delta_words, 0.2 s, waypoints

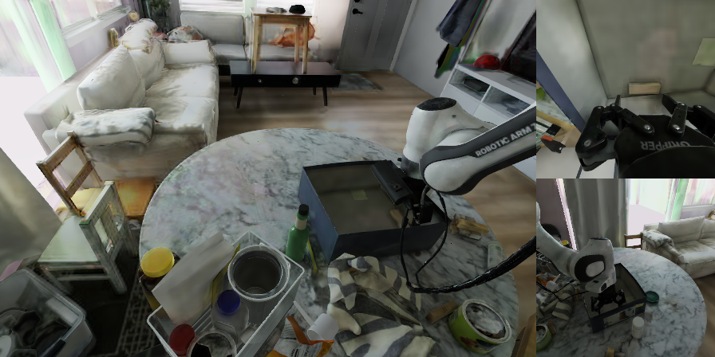R 429 537 527, 20 98 2, -10 0 99, 88. Camera 585, 3 63 78, 100 -5 0

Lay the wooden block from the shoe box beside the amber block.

R down 1 away 2 tipaway 0
